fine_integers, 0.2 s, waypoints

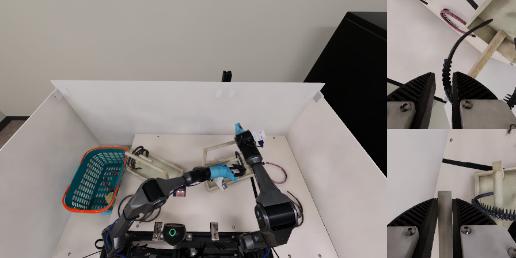R 429 -293 240, 57 -25 -79, -82 -27 -50, 17. L 313 -302 136, 22 -95 -24, 77 32 -56, 21. Camera -61 -38 923, 64 0 -77, 1 -100 1
42867,-29307,23955,-21841,17777,-9419,1716,31303,-30169,13613,7302,19047,-13287,2067

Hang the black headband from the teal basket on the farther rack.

42855,-29299,23980,-21898,17749,-9424,0,31322,-30141,13408,7179,19238,-13235,2093
